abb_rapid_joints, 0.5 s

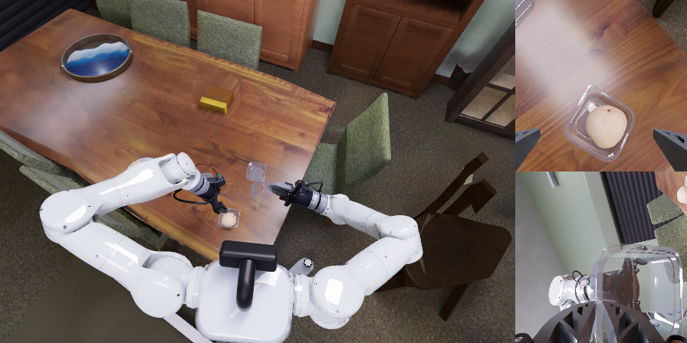R joints -14 -37 -38 -81 142 44 70, 405 -48 236, 15 96 24, -22 27 -94, 3. L joints -44 -28 57 -118 -82 42 -27, 362 139 169, 9 -42 -90, -88 -46 13, 82. Camera -101 -21 1208, 51 3 -86, 8 -100 1
T_ROB_R: MoveAbsJ [-14.1,-37.4,-38.1,-81.4,142.4,43.6,69.8], vmax, fine, tool0;
T_ROB_R: g_MoveTo 3.2;
T_ROB_L: MoveAbsJ [-43.7,-27.8,56.9,-117.6,-81.9,42.0,-26.8], vmax, fine, tool0;
T_ROB_L: g_MoveTo 81.7;

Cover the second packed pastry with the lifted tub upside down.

T_ROB_R: MoveAbsJ [-15.5,-48.5,-35.5,-85.5,154.8,33.5,59.0], vmax, fine, tool0;
T_ROB_R: g_MoveTo 0.0;
T_ROB_L: MoveAbsJ [-44.8,-26.0,56.1,-96.7,-71.5,17.4,-63.0], vmax, fine, tool0;
T_ROB_L: g_MoveTo 82.3;
